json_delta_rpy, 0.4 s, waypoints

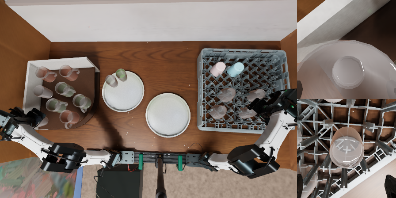R 271 -491 171, 12 -11 -99, -69 -72 -1, 81. L 189 662 204, 19 36 -91, 84 -54 -4, 83. Camera 146 7 1042, 20 7 -98, 3 -100 -6

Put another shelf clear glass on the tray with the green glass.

{"right": {"position": {"x": -0.2, "y": 0.1, "z": -0.1}}, "left": {"position": {"x": 19.7, "y": -40.5, "z": 93.8}, "rotation": {"roll": 2.0, "pitch": -1.3, "yaw": -1.6}, "grip": 0.74}}
